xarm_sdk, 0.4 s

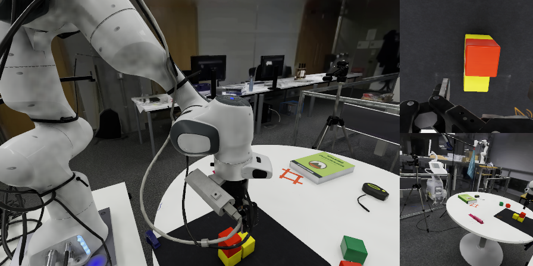R 392 -255 153, 3 1 -100, -7 100 1, 90. Camera 133 -577 584, 42 82 -38, 88 -47 -3
arm.set_servo_cartesian([391.6, -255.2, 153.0, 179.6, 1.7, -175.8])
arm.set_gripper_position(849)

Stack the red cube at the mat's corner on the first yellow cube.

arm.set_servo_cartesian([386.2, -256.5, 155.9, 179.8, 0.3, -176.3])
arm.set_gripper_position(848)
